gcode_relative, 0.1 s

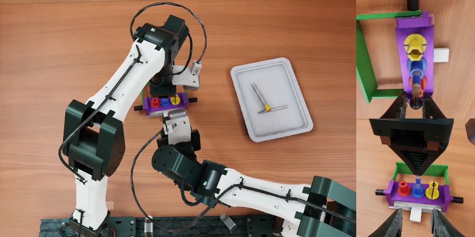R 267 44 147, 89 22 -40, 23 -97 -1, 24. L 368 66 115, -1 0 -100, -100 -4 1, 12. Camera 17 19 892, 33 1 -95, -2 -100 -2

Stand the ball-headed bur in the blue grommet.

T1 G91 G1 X0.0 Y0.0 Z0.0 A0.0 B0.0 C0.0 S23.0
T2 G91 G1 X0.6 Y-0.7 Z0.6 A0.0 B0.0 C0.0 S3.3
